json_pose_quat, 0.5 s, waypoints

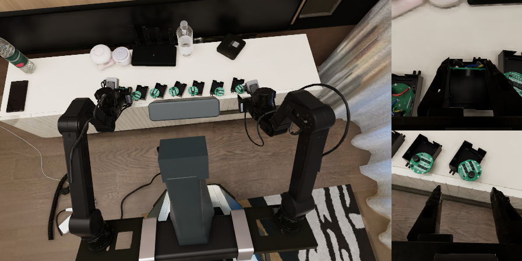R 422 -254 246, 79 15 -59, 18 -98 0, 54. L 538 267 183, 86 -13 -49, -15 -99 -1, 43. Camera 33 -22 1073, 30 -1 -95, -9 -100 -1
{"right": {"position": [0.422, -0.254, 0.246], "rotation": [0.041, -0.888, -0.081, -0.451], "gripper": 0.054}, "left": {"position": [0.538, 0.267, 0.183], "rotation": [0.035, 0.862, -0.066, 0.502], "gripper": 0.043}}

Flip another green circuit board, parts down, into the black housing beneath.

{"right": {"rotation": [0.041, -0.887, -0.080, -0.452]}, "left": {"position": [0.538, 0.266, 0.183], "rotation": [0.037, 0.860, -0.067, 0.505], "gripper": 0.058}}
